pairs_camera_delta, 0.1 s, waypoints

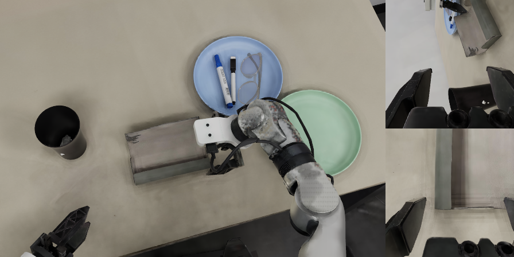R 28 50 962, -59 41 69, -22 -91 35, 78. L -178 152 793, 53 -63 57, -17 58 80, 54. Camera 942, 0 -35 -94

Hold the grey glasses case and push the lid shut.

R: position x=+0 y=+1 z=+2 rotation rx=+0.1 ry=+0.1 rz=-0.2 grip=+1 | L: position x=+0 y=+0 z=+1 rotation rx=+0.3 ry=-0.2 rz=+0.2 grip=+1
